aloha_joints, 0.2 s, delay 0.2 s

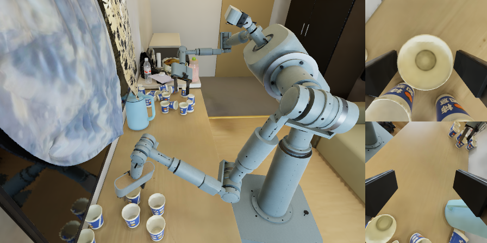R joints -2 28 46 -93 116 80 -113, 443 -320 237, -9 73 -67, 76 48 43, 84. L joints -151 -95 94 -103 -9 101 32, 557 350 73, 28 -24 -93, -64 -77 0, 83. Camera 265 859 813, 12 -82 -57, -99 -14 0
[-2.642, -1.660, 1.645, -1.796, -0.153, 1.759, 0.556, 0.95, -0.043, 0.495, 0.802, -1.618, 2.020, 1.403, -1.978, 0.95]

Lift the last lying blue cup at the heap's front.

[-2.646, -1.633, 1.669, -1.854, -0.180, 1.805, 0.514, 0.95, -0.043, 0.495, 0.802, -1.618, 2.020, 1.403, -1.978, 0.94]
